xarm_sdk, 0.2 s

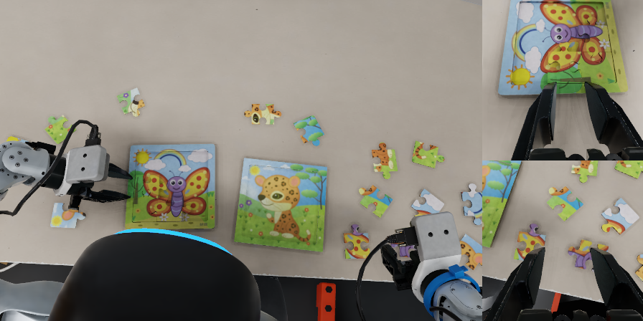R 168 -272 49, 57 17 -80, 29 -96 0, 48. L 204 169 24, 8 -74 -67, -99 -14 3, 29. Camera 64 -44 672, 31 4 -95, 14 -99 0
right.set_servo_cartesian([168.5, -272.5, 49.2, -179.9, -36.7, 16.7])
right.set_gripper_position(500)
left.set_servo_cartesian([203.8, 169.0, 24.3, 177.2, -47.9, -79.8])
left.set_gripper_position(301)

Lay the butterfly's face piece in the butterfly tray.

right.set_servo_cartesian([164.7, -292.1, 43.6, -179.8, -36.2, 10.1])
right.set_gripper_position(505)
left.set_servo_cartesian([209.6, 171.2, 28.2, 178.7, -48.0, -79.9])
left.set_gripper_position(308)
